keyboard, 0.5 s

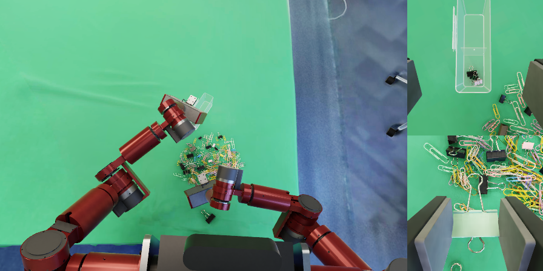R -1 1169 315, -18 88 44, 93 0 37, 31. L -42 1122 599, 25 87 42, 86 -1 -51, 70. Camera 1262, 0 92 40, 100 0 0

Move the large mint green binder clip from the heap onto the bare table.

R> f1 x5 L> x1
